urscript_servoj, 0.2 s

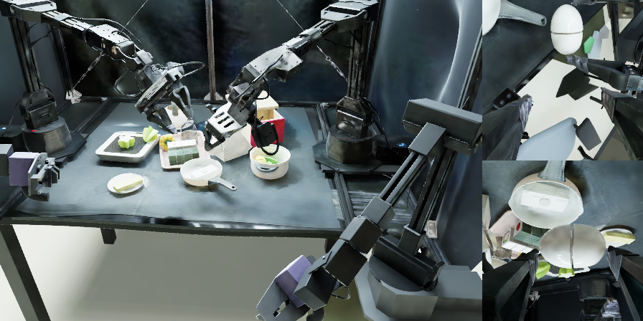R joints 42 5 12 -31 67 -96, -193 -96 158, 25 41 -87, -87 50 -1, 57. L joints -22 4 10 1 32 -92, -200 -14 208, -25 -64 -72, -26 -67 69, 59. Camera -1017 -215 598, 86 6 -51, 7 -100 0
servoj([0.7348, 0.0918, 0.2127, -0.5386, 1.1611, -1.6799]) # right
rq_move(11) # right
servoj([-0.3777, 0.0709, 0.1764, 0.0222, 0.5516, -1.6037]) # left
rq_move(2) # left

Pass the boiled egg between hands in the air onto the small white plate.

servoj([0.7761, 0.1320, 0.1598, -0.6694, 1.1599, -1.6055]) # right
rq_move(27) # right
rq_move(0) # left
